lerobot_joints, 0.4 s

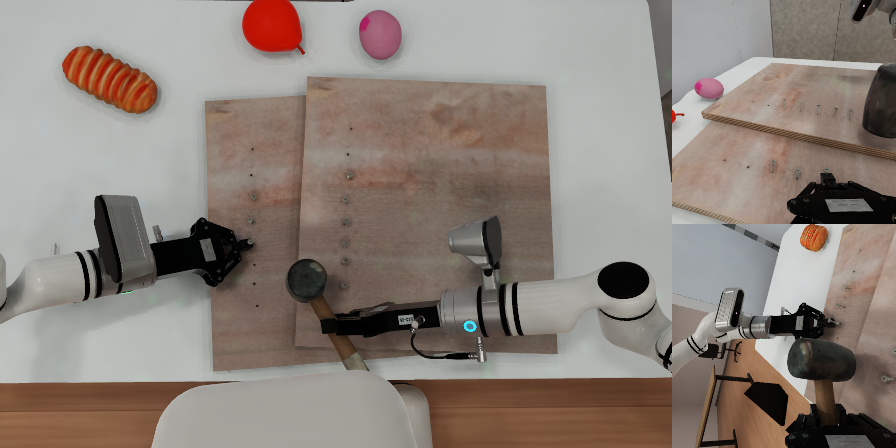R joints 17 88 36 70 -41 51 -50, 194 -36 103, -4 89 -45, 27 -42 -87, 24. L joints -15 -103 121 43 53 55 -59, 306 84 33, 25 -82 -52, -95 -30 0, 1. Camera 144 -11 881, 22 -3 -98, -2 -100 3
{"right_j1.pos": 16.5, "right_j2.pos": 88.4, "right_j3.pos": 36.2, "right_j4.pos": 69.8, "right_j5.pos": -40.9, "right_j6.pos": 50.6, "right_j7.pos": -50.4, "right_grip.pos": 38, "left_j1.pos": -15.0, "left_j2.pos": -103.3, "left_j3.pos": 120.9, "left_j4.pos": 43.3, "left_j5.pos": 53.1, "left_j6.pos": 54.7, "left_j7.pos": -59.0, "left_grip.pos": 2}

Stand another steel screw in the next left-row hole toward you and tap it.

{"right_j1.pos": 16.5, "right_j2.pos": 88.4, "right_j3.pos": 36.2, "right_j4.pos": 69.8, "right_j5.pos": -40.9, "right_j6.pos": 50.6, "right_j7.pos": -50.4, "right_grip.pos": 0, "left_j1.pos": -15.5, "left_j2.pos": -104.0, "left_j3.pos": 120.4, "left_j4.pos": 41.1, "left_j5.pos": 52.8, "left_j6.pos": 55.5, "left_j7.pos": -57.7, "left_grip.pos": 0}
